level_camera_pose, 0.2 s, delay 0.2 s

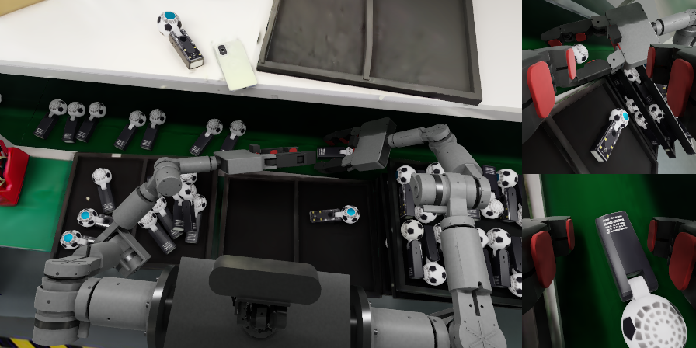R 272 1202 623, -56 79 25, 35 -5 93, 106. L 158 1024 527, 94 25 23, 34 -74 -58, 106. Camera 1226, 2 91 41, 100 -2 0
R568801406444579525535495593106 L539756382594525523534426442106

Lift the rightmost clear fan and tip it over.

R568800406444579525535495593066 L539756382594525523534426442105
